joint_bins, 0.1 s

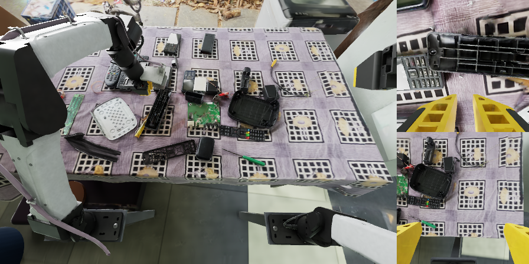R joints -14 77 97 -83 -6 -12, 275 -358 308, 46 0 -89, 0 -100 0, 94. L joints -12 131 110 -65 11 88, 446 183 59, 4 -20 -98, -98 17 -8, 16. Camera 54 -5 542, 42 0 -91, 2 -100 0

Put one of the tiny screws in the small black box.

128 128 128 128 128 128 255 128 129 129 127 128 128 41
